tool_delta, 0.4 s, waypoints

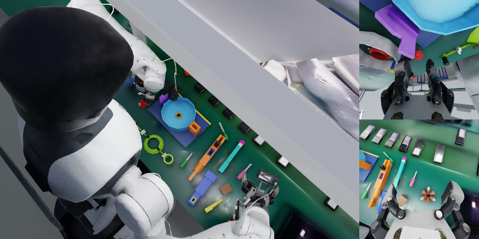R 311 966 106, 34 60 72, 90 0 -43, 120. L -146 1048 489, -21 98 2, -8 0 -100, 35. Camera 1131, 0 94 35, 100 0 0

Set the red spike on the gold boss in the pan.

L495495554501492505499
